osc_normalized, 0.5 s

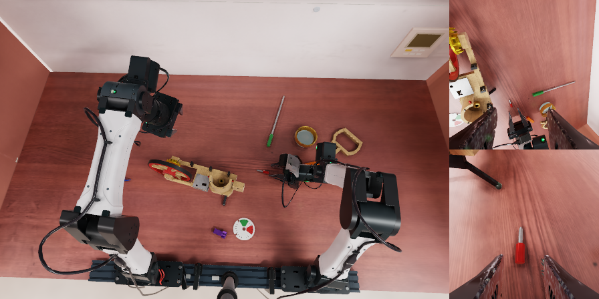R 341 -138 27, 20 84 -50, 98 -21 4, 34. L 396 170 277, 30 -26 -92, 87 -33 38, 43. Camera 47 17 934, 38 2 -93, 4 -100 -1

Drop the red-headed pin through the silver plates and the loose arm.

[0.013, 0.073, -0.028, 0.021, 0.000, 0.004, 0.23, 0.000, 0.000, 0.000, 0.000, 0.000, 0.000, 0.06]
